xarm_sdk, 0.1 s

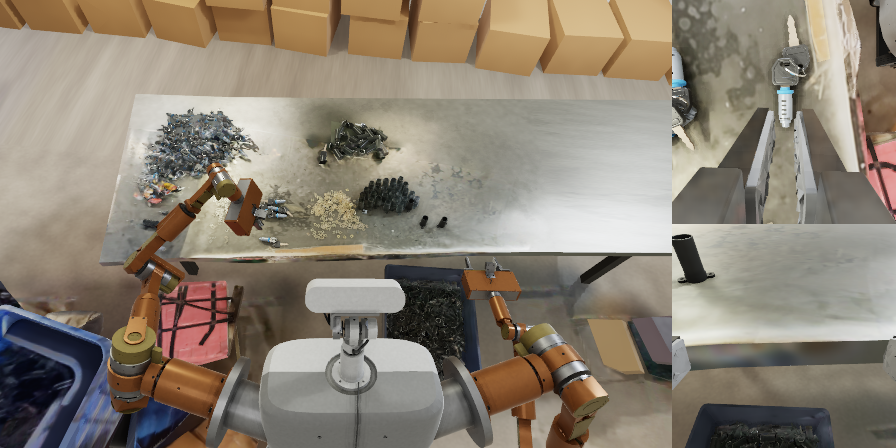R 427 -470 43, 93 -3 -37, -3 -100 0, 84. L 524 261 108, -5 -29 -96, -98 19 0, 7. Camera -130 46 1284, 49 -3 -87, -1 -100 2
right.set_servo_cartesian([427.2, -470.4, 42.6, 179.8, -68.2, -1.4])
right.set_gripper_position(846)
left.set_servo_cartesian([523.5, 261.3, 107.8, -180.0, -17.0, -100.8])
left.set_gripper_position(71)

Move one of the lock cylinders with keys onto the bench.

right.set_servo_cartesian([426.0, -469.7, 40.7, 179.8, -68.1, -1.4])
left.set_servo_cartesian([523.2, 262.2, 98.7, -180.0, -16.9, -100.8])
left.set_gripper_position(58)
